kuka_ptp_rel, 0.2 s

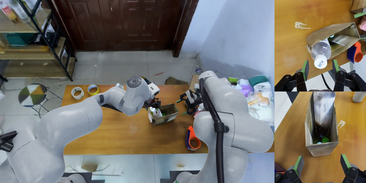R joints 20 22 -39 -124 50 100 -153, 459 -339 132, -19 71 -68, 97 26 0, 88. L joints -17 13 -30 -117 -11 143 -27, 424 -138 223, 2 -33 -94, -18 -93 32, 59. Camera 64 -24 1108, 48 -2 -88, -2 -100 2

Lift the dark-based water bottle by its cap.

L: GRIP(58.4)
